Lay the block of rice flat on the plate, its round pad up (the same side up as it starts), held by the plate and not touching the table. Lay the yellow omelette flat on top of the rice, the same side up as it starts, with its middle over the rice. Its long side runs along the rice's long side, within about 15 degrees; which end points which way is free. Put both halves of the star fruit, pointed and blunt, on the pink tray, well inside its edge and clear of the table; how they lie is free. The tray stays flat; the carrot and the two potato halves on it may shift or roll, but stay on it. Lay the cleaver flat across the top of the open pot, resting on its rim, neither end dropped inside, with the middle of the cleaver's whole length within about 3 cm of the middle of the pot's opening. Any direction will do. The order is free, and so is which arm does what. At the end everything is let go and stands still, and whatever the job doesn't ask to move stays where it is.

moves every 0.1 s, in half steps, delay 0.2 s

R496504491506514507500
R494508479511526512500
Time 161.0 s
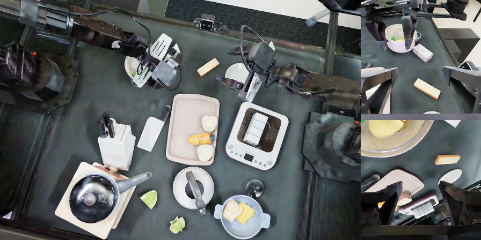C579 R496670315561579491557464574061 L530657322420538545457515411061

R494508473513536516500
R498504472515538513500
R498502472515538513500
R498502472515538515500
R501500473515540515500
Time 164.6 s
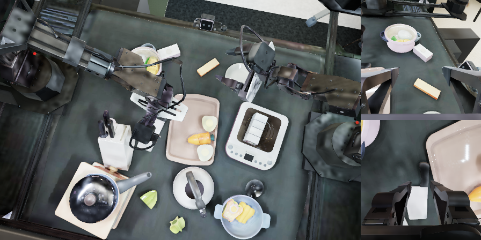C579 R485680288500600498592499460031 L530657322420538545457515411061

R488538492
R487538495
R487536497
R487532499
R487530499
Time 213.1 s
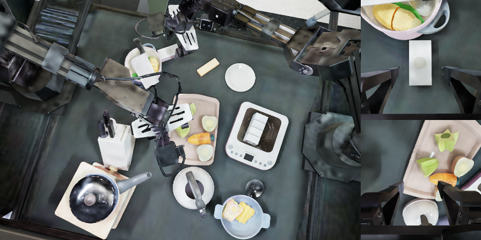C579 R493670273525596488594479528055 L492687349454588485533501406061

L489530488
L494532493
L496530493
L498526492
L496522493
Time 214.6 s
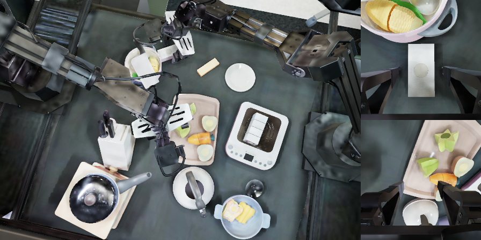C579 R493670273525596488594479528055 L490692348455588484534500406061

hold
L500498500500502500460
L500498500500502500460
L502500500500502500470
L502500500500500500485
L502500500500500500485
L502500500500500500485
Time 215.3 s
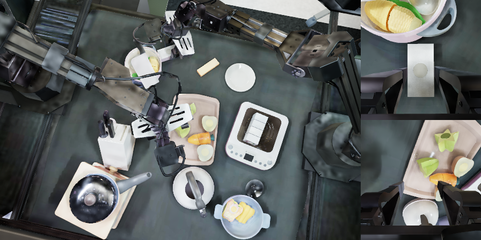C579 R493670273525596488594479528055 L490692348455588484534500406033

L511482504
L520464510
L526448517
L530434525
L524448526
L517468521
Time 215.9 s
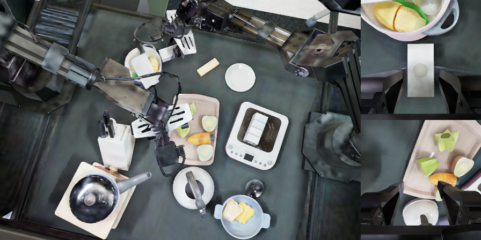C579 R493670273525596488594479528055 L492689347456588483534499406033

L509480512
L504482509
L504482509
L504482509
L504484507
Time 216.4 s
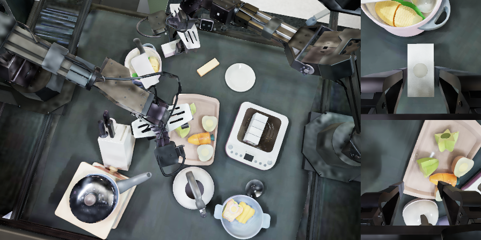C579 R493670273525596488594479528055 L494685349456588483534499406033

L504492507
L503496505
hold
hold
hold
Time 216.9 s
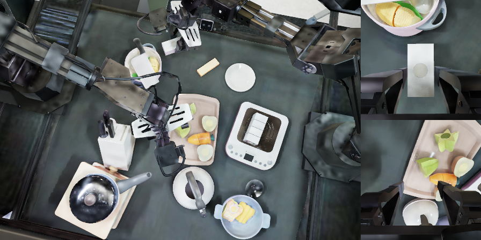C579 R493670273525596488594479528055 L494683350455588484534500406033

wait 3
L526498486
L554496475
L566492472500504500490
L572496473
L575502468
L575506468
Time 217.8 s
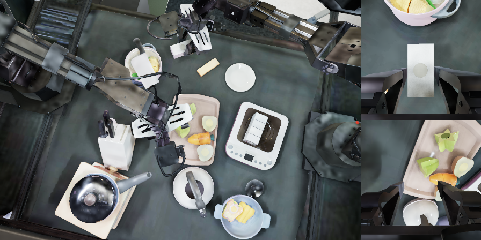C579 R493670273525596488594479528055 L502682346455588485534501406033

L575506468
L577508468498504498490
L575510466
L575512466
L576516464496504499490
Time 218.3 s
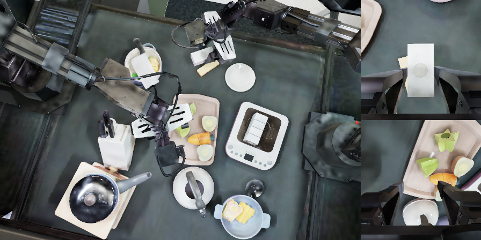C579 R493670273525596488594479528055 L519681339454588486533502406033

L575516466
L577518466496504499490
L573520467
L567522470497504496490
L550522475495504497490
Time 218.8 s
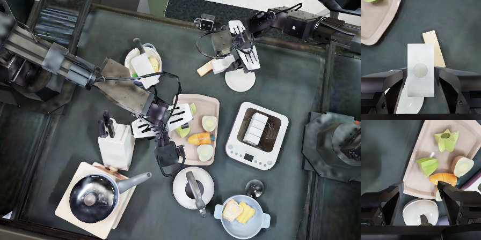C579 R493670273525596488594479528055 L535681332453587486531502405033

L537530480
L531538483495502497490
L526540486495502497490
L522536489495500497490
L518534490495500495490
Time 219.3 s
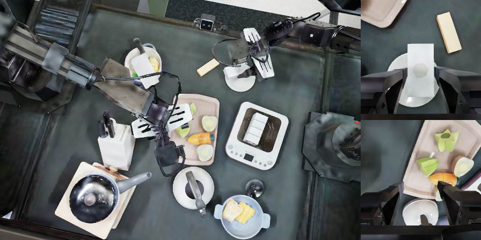C579 R493670273525596488594479528055 L544683328453587488530503405033

L516532489495502495490
L516532489495502497490
L516532489495500497490
L516532490493502497490
L513526493493502495490
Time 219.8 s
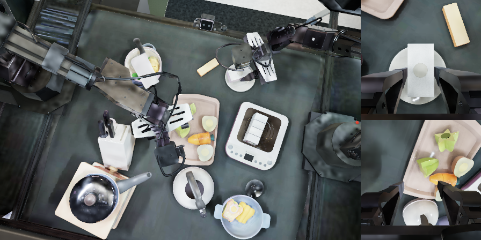C579 R493670273525596488594479528055 L546686327453587488530503405033

L511522494495502495490
L509522492495500495490
L507520493495500495490
L507520493493500495490
L505520493495500497490
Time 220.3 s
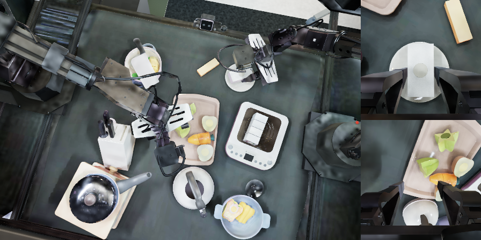C579 R493670273525596488594479528055 L547687327453587488530503405033

L505518493495500497490
L503514495
L503508495
L502506498
hold
hold
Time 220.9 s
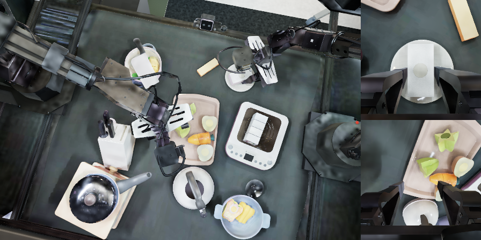C579 R493670273525596488594479528055 L548689326454588487530501405033

hold
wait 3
L500498500500500500518
L500498500500500500518
L500500500500500500514
hold
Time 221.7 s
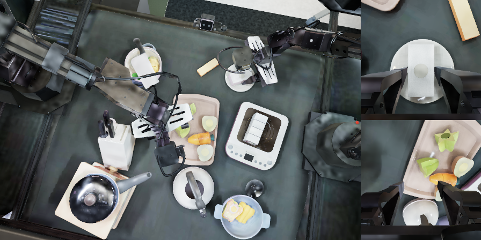C579 R493670273525596488594479528055 L548690326454588486530501404042

hold
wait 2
L509472504502498498500
L520446508503496495500
L497434513510490488500
L467438517517484482500
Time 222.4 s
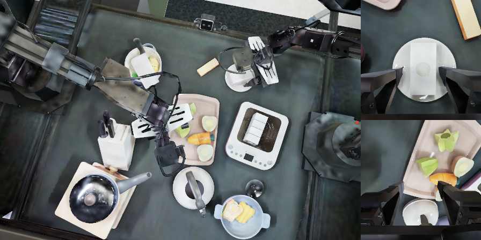C579 R493670273525596488594479528055 L549688325455588485531499405050

L438456515519478476500
L421470514521472473500
L421486522519472472496
L428492525517474474500
L440494527514480477500
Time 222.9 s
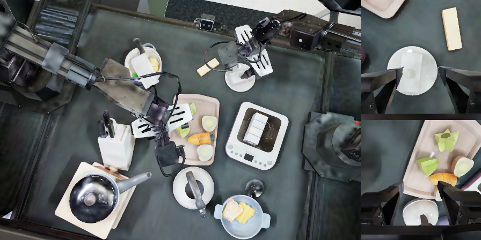C579 R493670273525596488594479528055 L541679329473596490542502409049

L452496524511484483500
L459498521508488488500
L467496519507492493500
L471496516507492494500
L472494512505494497500
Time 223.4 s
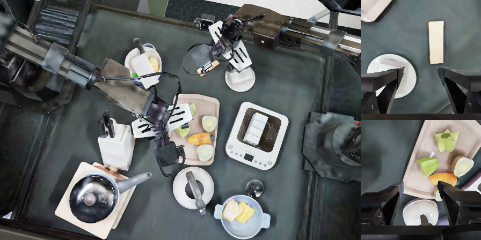C579 R493670273525596488594479528055 L531680335489599493553500415047

L473494510505494497500
L475492507505494497500
L475492507505494497500
L475492507504494499500
L480490504
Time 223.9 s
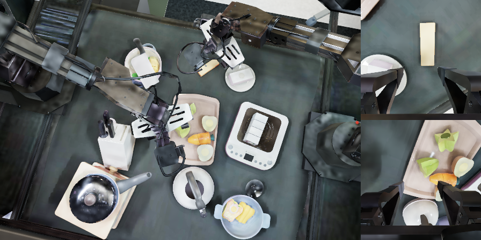C579 R493670273525596488594479528055 L528681338494600495556499417047

L484488501
L487488499
L487488499
L487488499
L487488499
L489490498
L492492500
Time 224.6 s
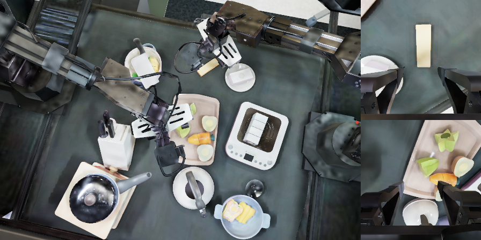C579 R493670273525596488594479528055 L526681339495600495557499418047

L494492501
L498496502
L498496502
hold
hold
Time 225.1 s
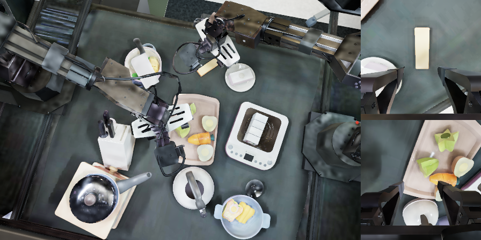C579 R493670273525596488594479528055 L525680339495600496557500418047

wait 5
L492516491
L484532483
L481540477
L491550477
L503552483497500495500
L508548490496500493500
L511544492494502493500
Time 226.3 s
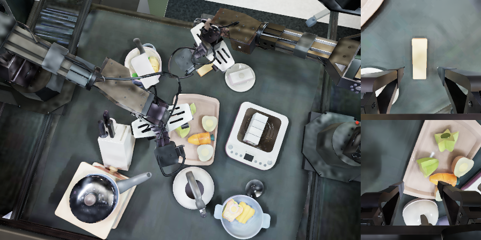C579 R493670273525596488594479528055 L521683337492600498558503419047

L511538492495502495500
L509534492
L511536492
L511534492497500495500
L507528496
